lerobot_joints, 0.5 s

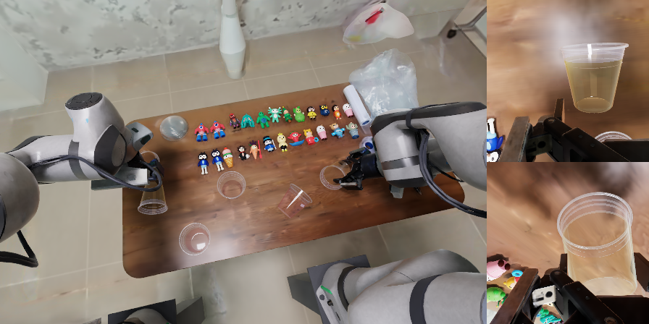R joints 14 -2 -39 -161 65 149 -140, 348 -395 60, 28 40 -87, -83 56 -1, 69. L joints -2 3 -6 -141 0 133 -4, 419 243 113, -20 2 -98, 7 100 1, 88. Camera 119 -12 852, 39 -8 -92, -21 -98 0
{"right_j1.pos": 14.4, "right_j2.pos": -2.2, "right_j3.pos": -39.2, "right_j4.pos": -161.4, "right_j5.pos": 64.6, "right_j6.pos": 148.9, "right_j7.pos": -140.0, "right_grip.pos": 79, "left_j1.pos": -2.2, "left_j2.pos": 2.6, "left_j3.pos": -5.8, "left_j4.pos": -141.0, "left_j5.pos": -0.3, "left_j6.pos": 132.7, "left_j7.pos": -3.6, "left_grip.pos": 100}

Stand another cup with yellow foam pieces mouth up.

{"right_j1.pos": 16.3, "right_j2.pos": 0.5, "right_j3.pos": -39.7, "right_j4.pos": -160.1, "right_j5.pos": 67.4, "right_j6.pos": 148.8, "right_j7.pos": -141.1, "right_grip.pos": 79, "left_j1.pos": -2.5, "left_j2.pos": 4.0, "left_j3.pos": -6.1, "left_j4.pos": -139.9, "left_j5.pos": -0.9, "left_j6.pos": 132.8, "left_j7.pos": -4.6, "left_grip.pos": 100}
